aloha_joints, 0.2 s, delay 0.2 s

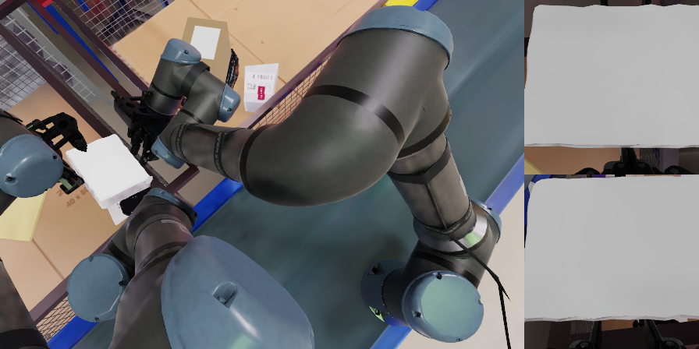R joints -30 -135 -88 -32 139 -68, 306 360 461, -56 52 -64, 71 71 -5, 40. L joints -32 -58 -142 -70 96 103, 217 455 531, -9 5 -99, -70 -72 3, 0. Camera 75 -1 1147, 27 4 -96, 5 -100 -2
[-0.554, -1.012, -2.480, -1.229, 1.672, 1.790, 0.00, -0.527, -2.354, -1.534, -0.566, 2.420, -1.179, 0.45]

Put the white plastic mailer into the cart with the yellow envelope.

[-0.518, -1.063, -2.464, -1.187, 1.694, 1.785, 0.00, -0.504, -2.420, -1.414, -0.620, 2.464, -1.203, 0.45]
